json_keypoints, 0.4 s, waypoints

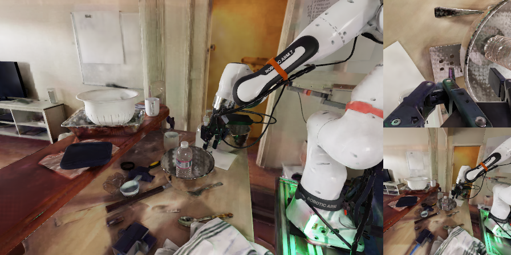R 397 -44 154, 19 12 -97, 55 81 21, 49. Camera 208 626 522, 35 -86 -38, -92 -40 4
{"arm": {"points": [374.2, -58.2, 270.4, 377.9, -72.0, 146.3, 416.2, -15.9, 160.7]}}

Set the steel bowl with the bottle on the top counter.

{"arm": {"points": [378.2, -56.0, 226.9, 381.4, -69.2, 102.7, 419.8, -13.0, 117.2]}}
